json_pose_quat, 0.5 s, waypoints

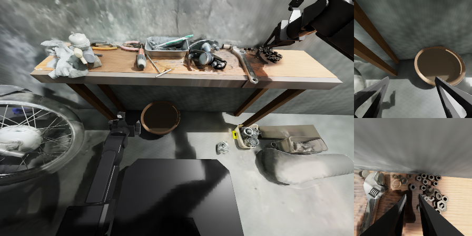R 740 -407 51, 61 6 -79, 8 -100 -1, 27. L 477 280 -233, 86 11 -51, 2 -98 -17, 99. Base. Camera 218 21 267, 50 -2 -87, 0 -100 3
{"right": {"position": [0.740, -0.407, 0.051], "rotation": [0.017, -0.945, -0.037, -0.325], "gripper": 0.027}, "left": {"position": [0.477, 0.280, -0.233], "rotation": [0.081, -0.867, 0.035, -0.490], "gripper": 0.099}, "base": [0.000, 0.000, 0.000]}

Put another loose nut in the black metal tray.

{"right": {"position": [0.761, -0.402, 0.019], "rotation": [0.018, -0.945, -0.040, -0.325]}, "left": {"position": [0.477, 0.280, -0.234]}}
